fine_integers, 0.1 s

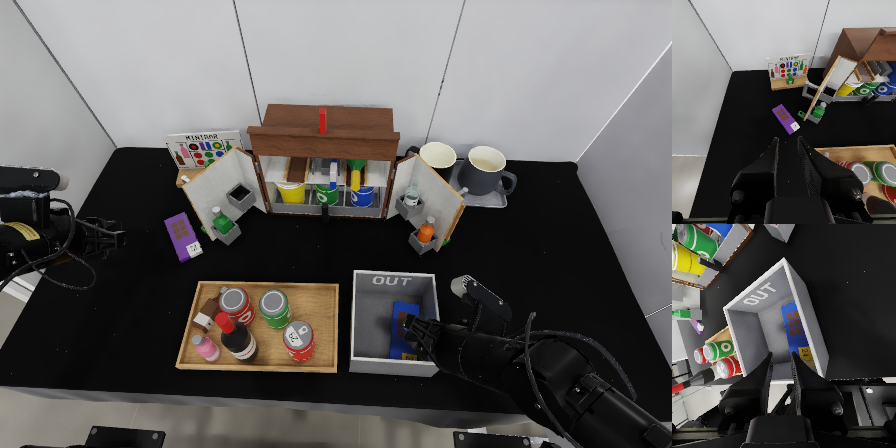R 180 -175 106, 41 34 -84, -32 -81 -49, 22. L 296 297 222, 68 -2 -73, -3 -100 0, 23. Camera 21 -49 638, 57 1 -82, 2 -100 0
17991,-17544,10561,-25838,5904,-4697,2162,29572,29696,22234,29157,-457,11475,2292

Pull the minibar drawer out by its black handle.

19835,-17997,13283,-26448,5379,-5376,2262,29561,29691,22213,29166,-460,11466,2394
